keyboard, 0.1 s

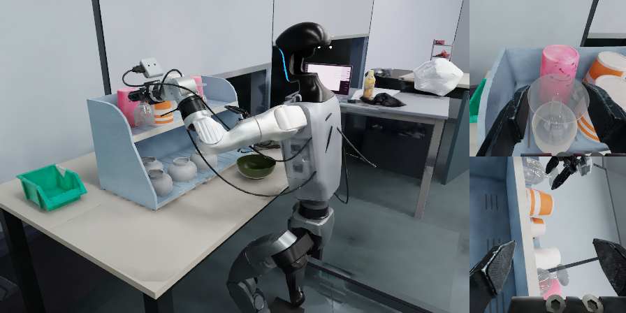R -45 318 1122, -89 -43 -18, 45 -89 -11, 83. L -279 212 1010, -73 21 65, 66 -4 75, 53. Camera 528, 0 37 93, 100 0 0

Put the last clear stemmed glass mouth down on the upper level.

R> f1 k2 l1 x1 L> a4 f3 q1 j1 x19
